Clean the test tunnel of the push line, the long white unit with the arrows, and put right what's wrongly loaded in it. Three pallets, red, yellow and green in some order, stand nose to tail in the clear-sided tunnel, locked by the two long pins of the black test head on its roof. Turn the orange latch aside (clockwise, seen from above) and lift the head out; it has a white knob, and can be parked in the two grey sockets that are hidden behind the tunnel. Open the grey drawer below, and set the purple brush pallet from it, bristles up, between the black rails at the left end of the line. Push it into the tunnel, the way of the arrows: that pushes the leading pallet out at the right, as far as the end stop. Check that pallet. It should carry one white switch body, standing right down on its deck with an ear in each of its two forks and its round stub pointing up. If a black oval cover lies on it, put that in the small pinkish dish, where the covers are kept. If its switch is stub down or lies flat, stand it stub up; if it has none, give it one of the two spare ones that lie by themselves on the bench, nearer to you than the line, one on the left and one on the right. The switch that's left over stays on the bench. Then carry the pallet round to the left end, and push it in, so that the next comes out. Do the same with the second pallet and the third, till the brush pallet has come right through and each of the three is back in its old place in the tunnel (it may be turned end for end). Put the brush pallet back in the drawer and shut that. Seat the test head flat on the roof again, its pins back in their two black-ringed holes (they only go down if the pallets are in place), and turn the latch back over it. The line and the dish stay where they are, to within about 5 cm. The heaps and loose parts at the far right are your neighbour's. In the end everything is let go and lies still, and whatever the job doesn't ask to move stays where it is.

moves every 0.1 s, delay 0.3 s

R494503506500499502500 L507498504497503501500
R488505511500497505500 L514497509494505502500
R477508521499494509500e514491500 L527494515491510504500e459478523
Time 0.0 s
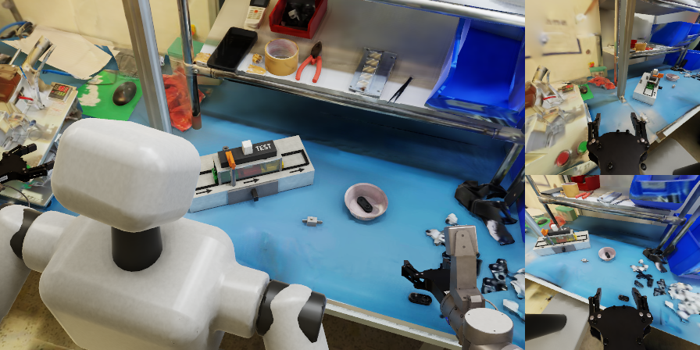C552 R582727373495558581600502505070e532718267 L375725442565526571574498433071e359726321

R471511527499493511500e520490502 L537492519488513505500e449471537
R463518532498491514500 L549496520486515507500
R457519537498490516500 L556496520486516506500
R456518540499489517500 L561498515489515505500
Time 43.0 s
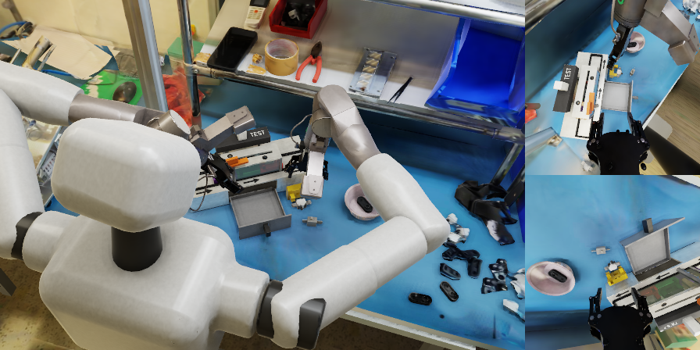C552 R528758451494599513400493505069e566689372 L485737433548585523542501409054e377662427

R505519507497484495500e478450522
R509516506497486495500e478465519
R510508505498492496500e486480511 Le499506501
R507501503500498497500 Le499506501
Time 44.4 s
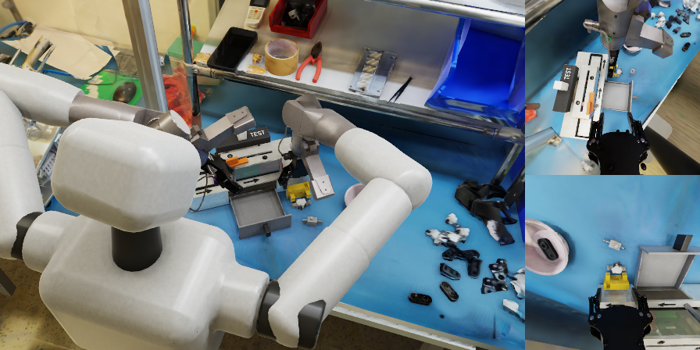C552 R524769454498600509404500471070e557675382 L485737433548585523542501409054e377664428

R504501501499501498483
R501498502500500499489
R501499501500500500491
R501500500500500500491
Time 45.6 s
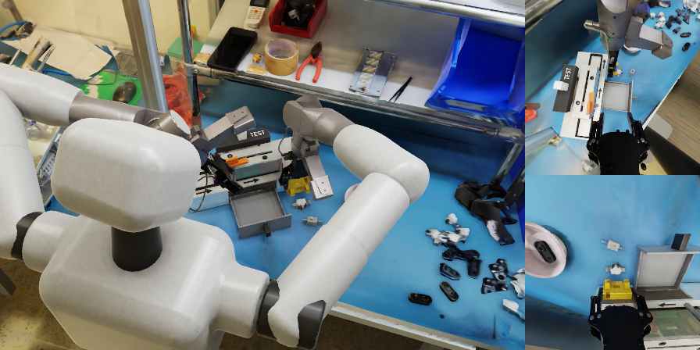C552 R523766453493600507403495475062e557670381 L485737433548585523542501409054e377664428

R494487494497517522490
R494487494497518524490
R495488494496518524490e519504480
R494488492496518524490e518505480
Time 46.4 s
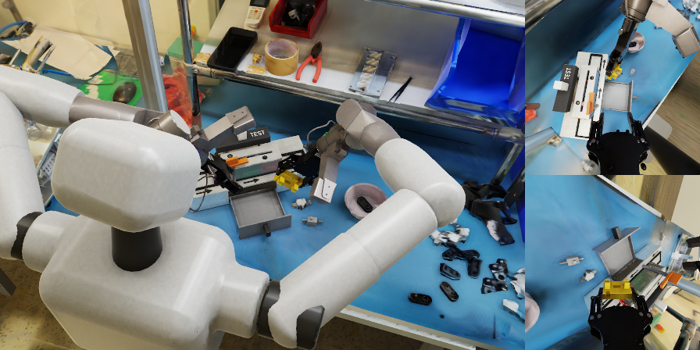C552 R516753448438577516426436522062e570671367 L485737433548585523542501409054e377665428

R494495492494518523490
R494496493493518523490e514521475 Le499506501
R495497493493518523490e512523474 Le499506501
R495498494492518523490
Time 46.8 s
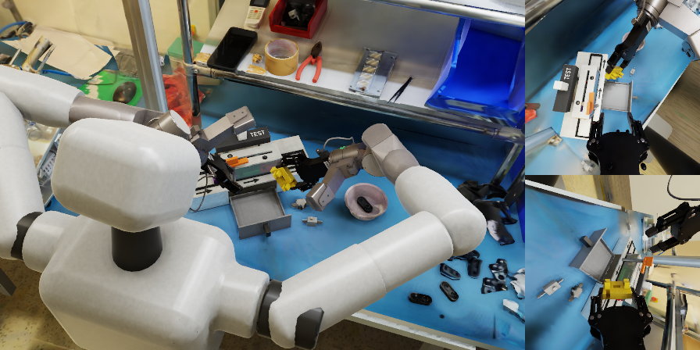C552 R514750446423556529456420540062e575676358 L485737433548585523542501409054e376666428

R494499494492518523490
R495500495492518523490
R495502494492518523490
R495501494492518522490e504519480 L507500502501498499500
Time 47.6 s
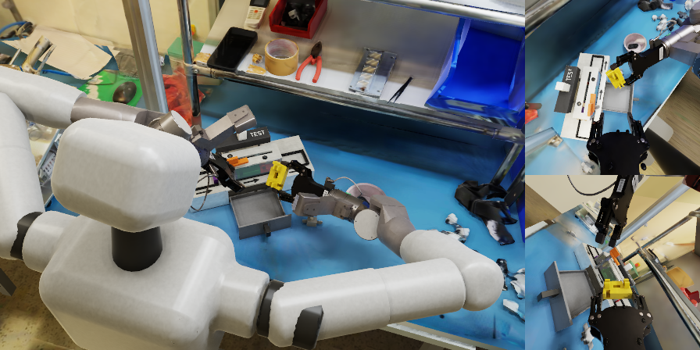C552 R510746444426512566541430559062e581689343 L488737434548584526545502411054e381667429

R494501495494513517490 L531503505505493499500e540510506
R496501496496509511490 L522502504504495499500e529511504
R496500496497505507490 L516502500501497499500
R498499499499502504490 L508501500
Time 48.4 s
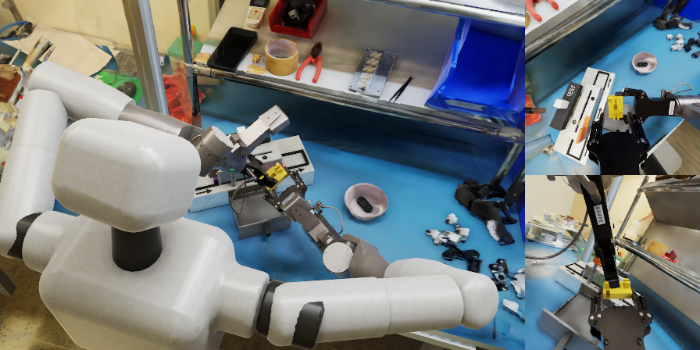C552 R508746442445499583576458549062e581695339 L504738439545579541558510419054e401669433

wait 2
L503505501
L506509504
L507513505
L508514506
L507513505
L505511504
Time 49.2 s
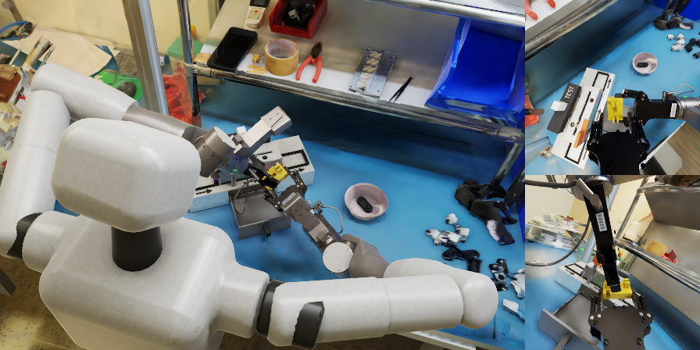C552 R508746442445498584576458549062e581695339 L506740440545579541558509419054e402671433

L503506502500500500475
L501502500500500500475e500506501
L501500500500500499484e499505501
L501500499500500499491
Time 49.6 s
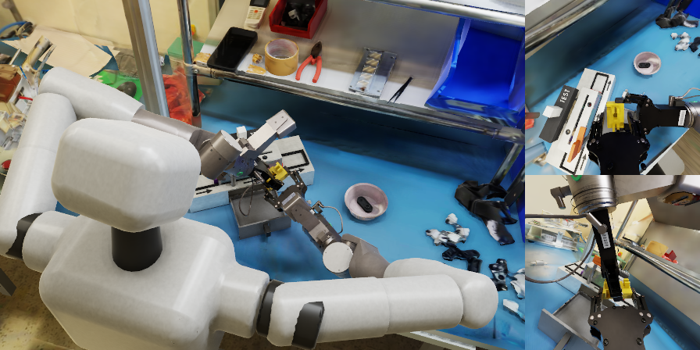C552 R508746442445498584576457549062e581695339 L508744442545579541558509419046e404673434

L500500499500500500491
L500500499500500500491
R500500500500500500514
R500500500500500500510
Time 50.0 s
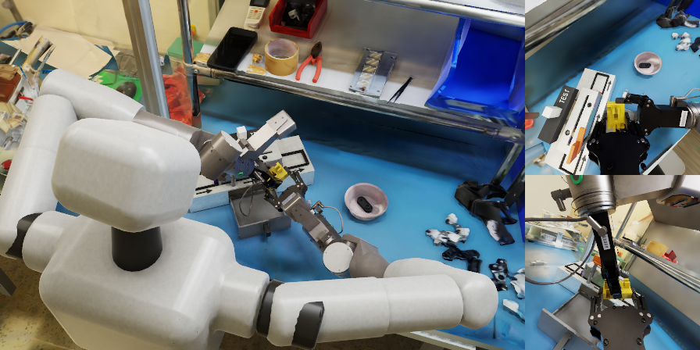C552 R508746442445498584576457549062e581695339 L508745442545579542558509419040e404674434

R500500500500500500508
hold
hold
hold
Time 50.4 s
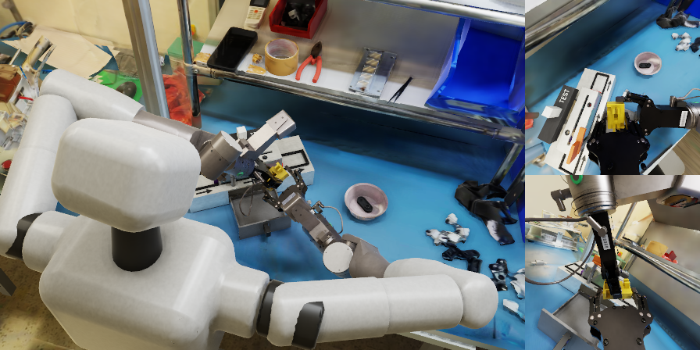C552 R508746442445498584576457549070e581695339 L508745442545579542558509419040e404674434

hold
R505500492
R510500484
R514502480500499498500 L495493496
R514503480500498497500 L490487492499501501490
R511503489501495492500 L480490490498504502490
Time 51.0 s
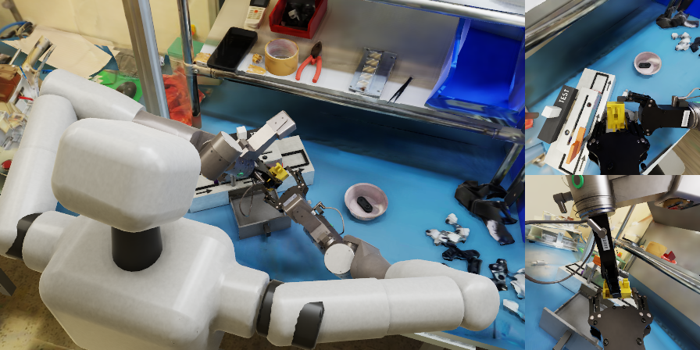C552 R511745438445498583576457549070e582694336 L507744441545579541558509419040e403673434

R507503497502492488500 L472498490496506504490
R509502504505488483500 L458508486493510508490
R510503505506485480500 L448512484491512510490
R512503508507484477500e500496502 L442514486490512511490
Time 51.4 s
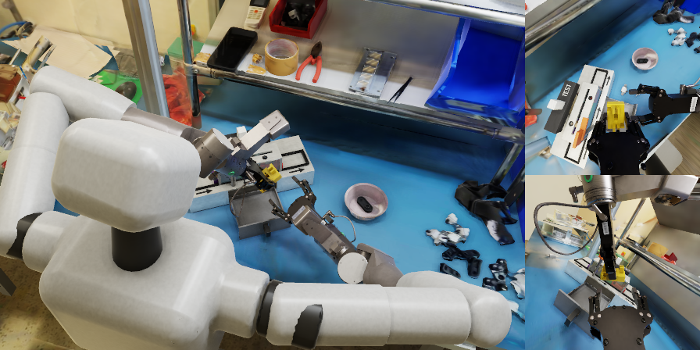C552 R513747434438503579567449554070e583692331 L500742437544582536554508416040e396671433

R511503508507483476500e500497505 L443514488491512511490e455504489
R512503508507484477500 L451513502493509510490
R511503508507483477500 L460513513493506509490
R510502508507483476500 L469512533495503508490
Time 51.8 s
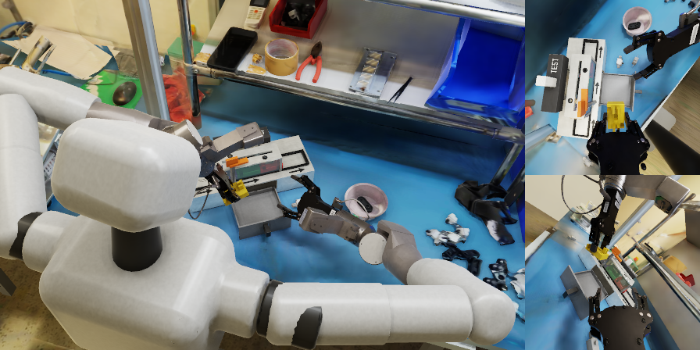C552 R516750435423522560527426562070e583689333 L475749431533593515533503406040e378672430

R510502509507483476500 L476511547497500507490e494500497
R509502508506482476500 L483510545497498505490e501494500
R509503509506482476500 L485508539499499504490
R508503509505483477500e495496521 L492510523
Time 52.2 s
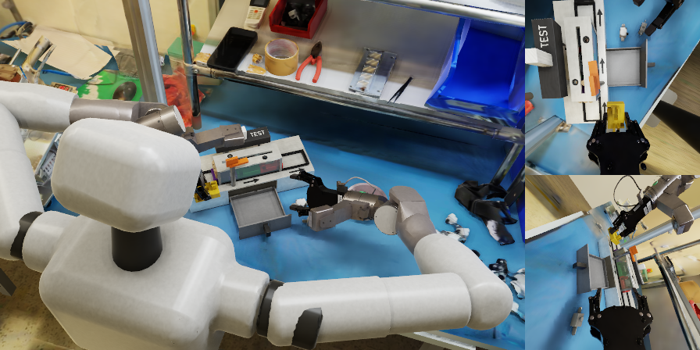C552 R519752436420542543489419557070e582686339 L464753441524597507528500404040e371674428

R507504509504483476500e494497521 L498513511499499501490e507493502
R505506508503482477500 L500508503e508484501
R504507508503482477500 L497502504
R505508508502483476500 L499499502
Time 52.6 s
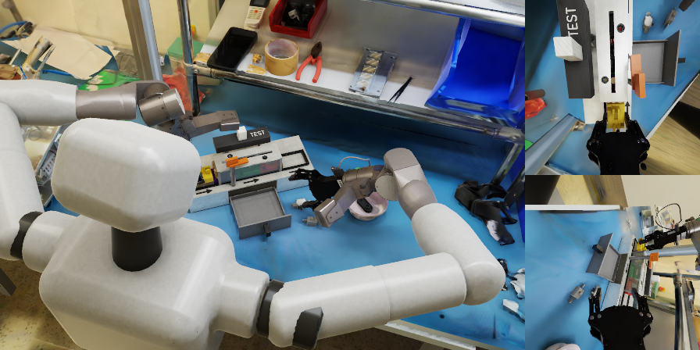C552 R523755438431567526447427544070e580683348 L461758451521598506528500404040e372673428

R503508508501482475500 Le505485499
R503509507501482475500 Le507481498
R503509507501482476500 L497499502
R504509506501483476500 L498500501
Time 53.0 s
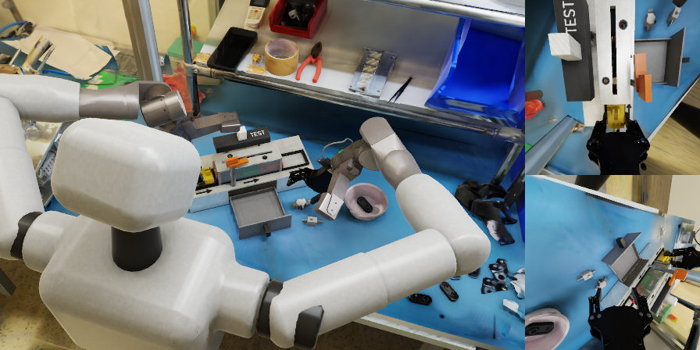C552 R525760440453587512416451524070e575679359 L461758452521598506529500404040e374669428

R503509507501483476500 Le506485498
R500513506499484481500 Le508481497
R498518507497485485500 L498498502
R501519506497490490500
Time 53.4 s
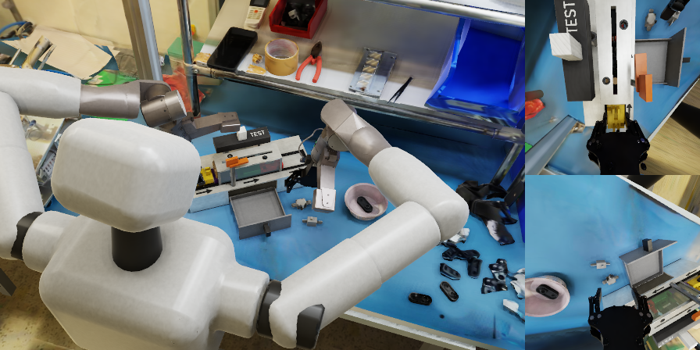C552 R527764443484599505401484500070e568676371 L461758452521598506529500404040e376664427

R499516504497493494500
R500509502498497498500e490498509 Le506490498
R499503501e495494504 Le506490498
R504499502 L499500501
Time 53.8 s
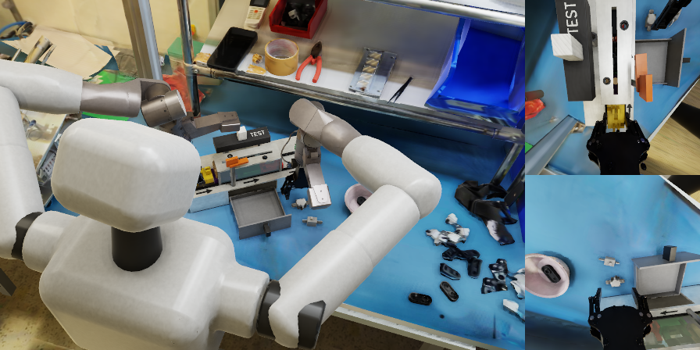C552 R526771445499600500402499483070e560676379 L461758452521598506529500404040e378660427

R502499502
R502500501
R502500501
R502500501
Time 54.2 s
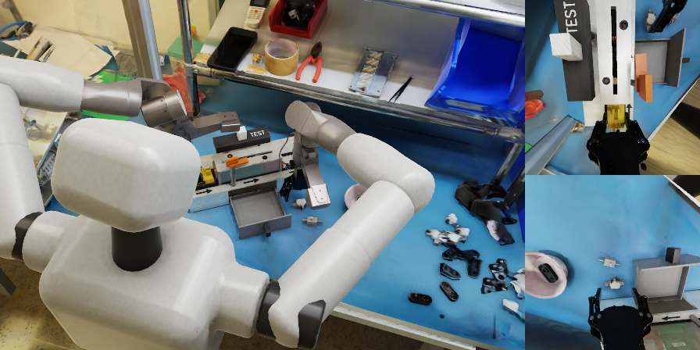C552 R526771445500600500402500483070e559676381 L461758452520598507529500404040e379658427

R502500501
R502500501
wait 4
R501509501501498499500 L501503501
R502517501501497499500 L503506502499499501490
R498520497 L503506503
R498518498e495501505 L503505503
R498511499499500501474e495496504 L502503501500500500514e505496500
R502503499499499499474 L501501501500500499514e504495499
R500499500500499500483 L499500501500500500510
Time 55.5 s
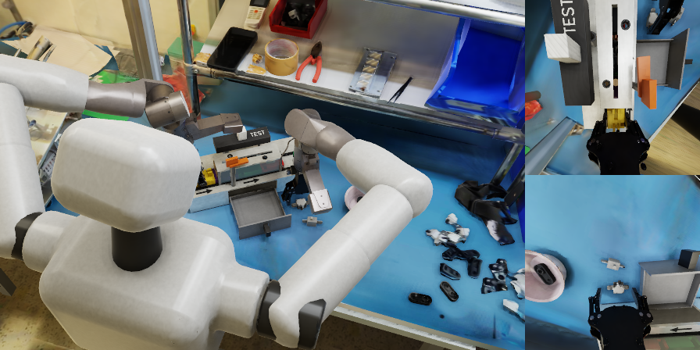C552 R526778445500600501402500480070e559679381 L462760453519598506529500404040e381658427

R499500499500500500492
R498500499500500501492
R497500499500500501492
R498500499
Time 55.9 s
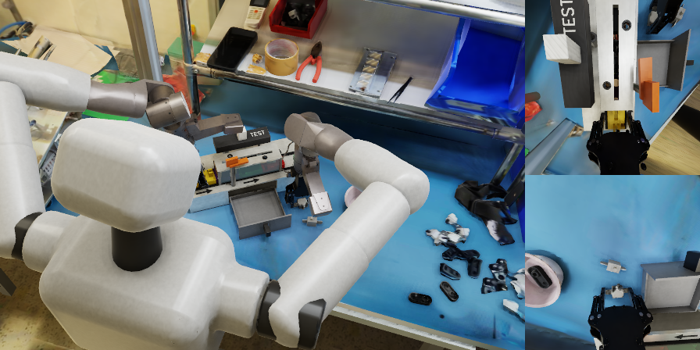C552 R528778445501600501402501480052e558678382 L462760453520598506529500404052e382657427

R497491498
R497482498
R498474500500500502490
R498470499499502503490e499473497
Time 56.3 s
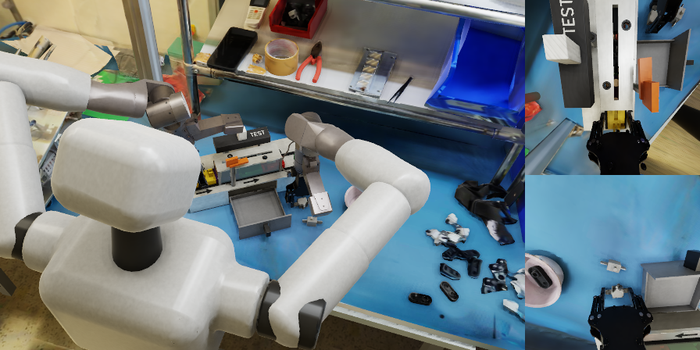C552 R527777445500600501402500481052e558677381 L462760453520598506529500404052e382657427

R495475499499506507490e500475495
R495482500500507510490
R494487497499511516490
R491486496498515520490
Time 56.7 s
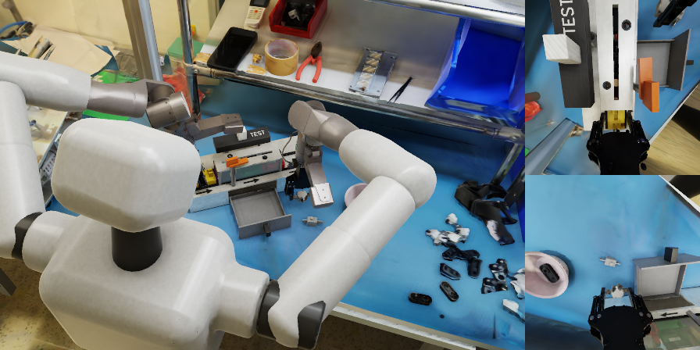C552 R526767445494600500401494485052e560671379 L462760453520598506529500404052e382657427

R492485496498518521490e515497483
R491485496498518522490e515498482
R492485495497517522490
R491485495497518523490
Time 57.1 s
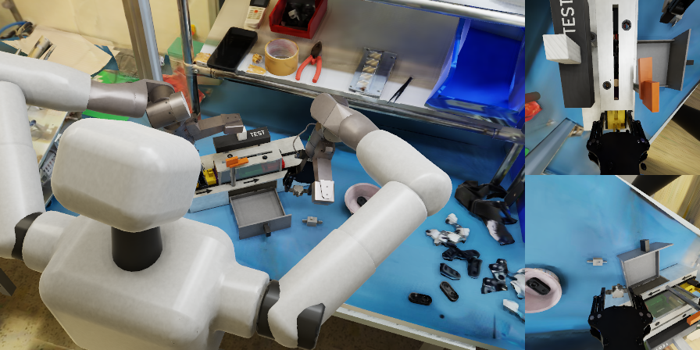C552 R522761444467595502406467505052e565669373 L462760453520598506529500404052e382657427

R491487495497518523490
R491488494497517523490
R491490495496517523490
R491492495495518523490
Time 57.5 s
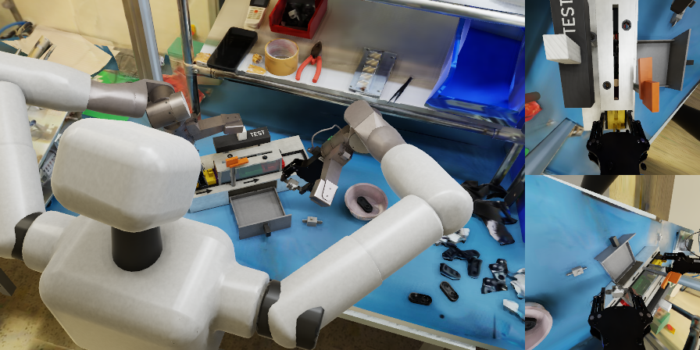C552 R518753443437577513430437532052e572671364 L462760453520598506529500404052e382657427

R492495495494518523490 L499491499
R492496494494517523490e511522478 L498482498
R493498495493517523490e509523479 L499473495
R492498496492517523490 L500468493501500498500
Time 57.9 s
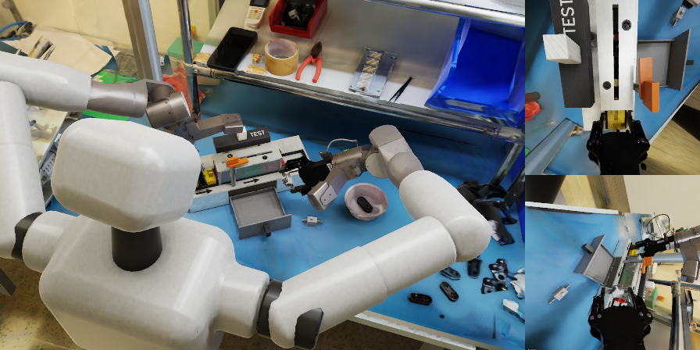C552 R515749442422556526460422549052e577676356 L462759453519598506529500404052e381656427

R493500497492516523490 L509473485502499495493e492480488
R493500497492516523490 L515480477503497493493e495482489
R493501496492517523490 L522485466505496491486
R492500495492517523490e503520482 L529485460506495488489
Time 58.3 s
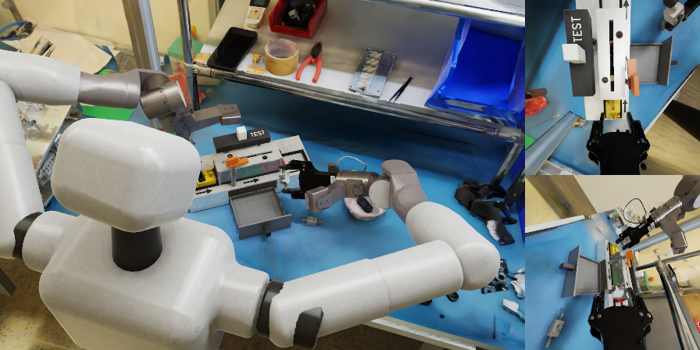C552 R513747442415532543501421561052e580683349 L463748449523597506531499405050e379651423

R492501495492516523490e502521483 L537487467506495488489
R493499497492517524490 L543490479507495489494
R492500496492516523490 L551494494509493490500
R491500496492515522490 L557497502510492490500e546515518
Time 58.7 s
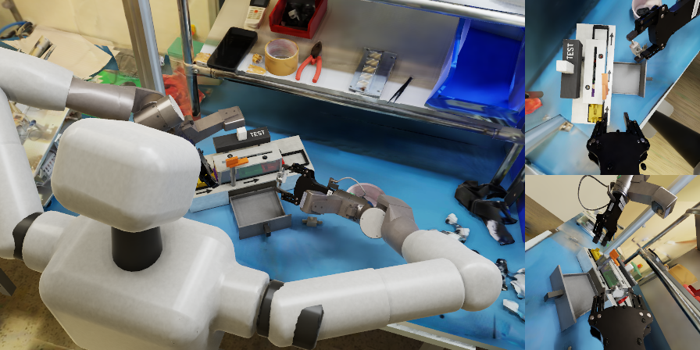C552 R511746443422510562542435563052e581690343 L475742436537591517539501408035e381647422

R493500497493513519490 L552499505509493492500e542523518
R493499496495511517490 L545501502506494493500
R494499497496508512490e498512496 L532500502504495494500
R494500497497505508490e498510496 L521500502502497496500e515520508
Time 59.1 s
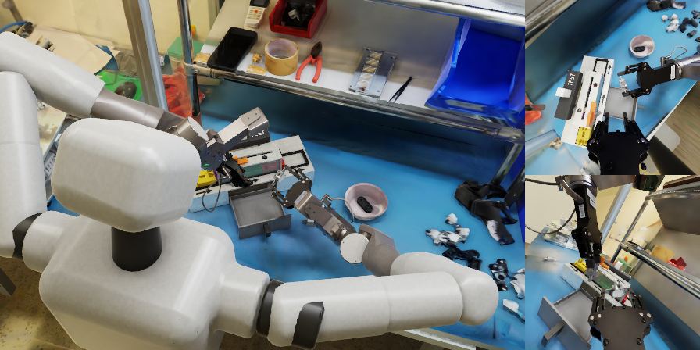C552 R510745443438496578572459555052e581695340 L496740437546582534550508414032e395649425

R497499499499503504490 L510500502e504517507
R498501499 L504501499
R498499500 L500500500
R498499500
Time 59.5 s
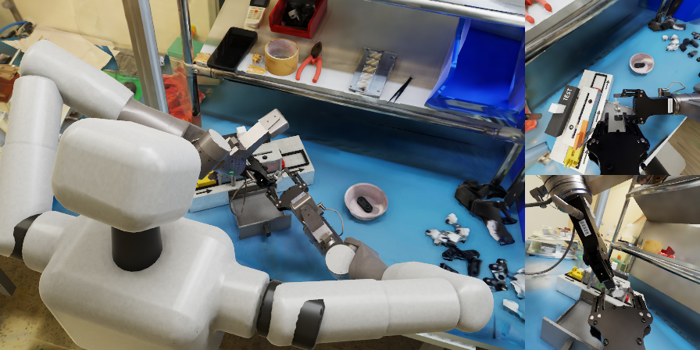C552 R509745442446492584581470550052e580699339 L506740438549578540555508417032e403654429

R498499500
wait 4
L505506504
L509513507
L510516507
L509515506e506524507
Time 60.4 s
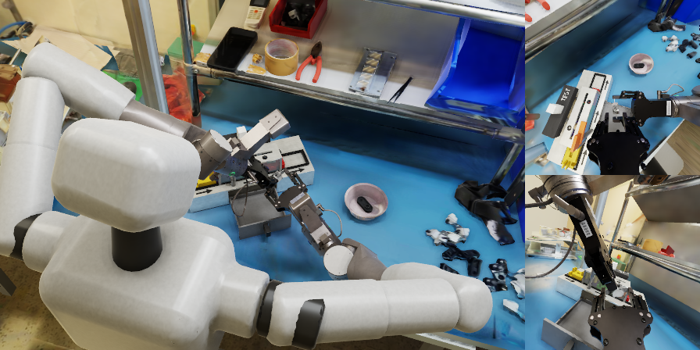C552 R508745442446492584581470550052e580699339 L507740439549577540555508417032e404657430

L505509504500500500476e502521506
L501505500499500500476
L500500500500500500486
L500500501500500500492
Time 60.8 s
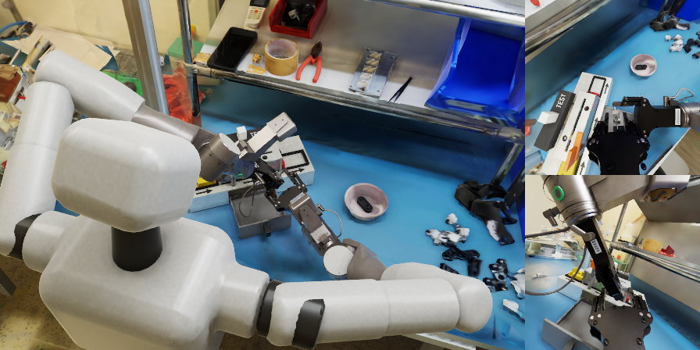C552 R508745442446492584581470550052e580699339 L510746441549577540555508417022e407662431

L500500501500500500492
L500500501500500500492
R500500499500500500515
R500500500500500500515
R500500500500499500511
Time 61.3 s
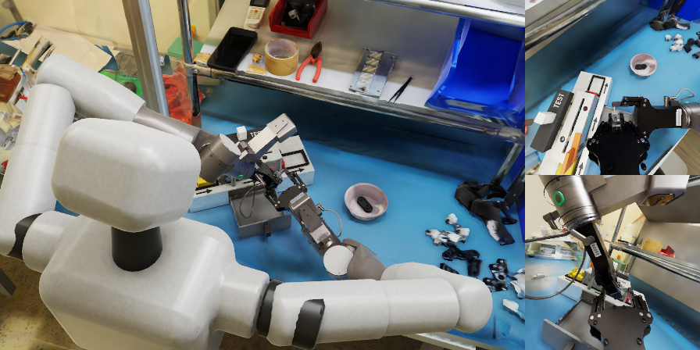C552 R508745442446491584581470550052e580699339 L510746441549577540555508417016e406663431

hold
R502501501
R502501501
hold
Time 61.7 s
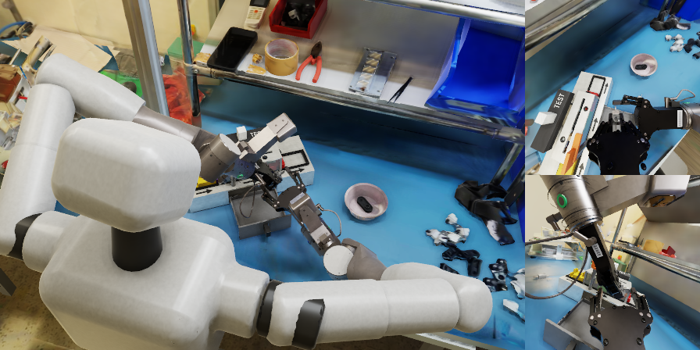C552 R508745442445491583581470551066e580699339 L510746442549577540555508417015e406663431

R507501492 L495493496
R512502484 L489486492
R523504483495499499500 L478487489499503502490
R531505486491496498500 L470492488497505504490e466503501
R543502501487494496491 L456499487494508506490e452507499
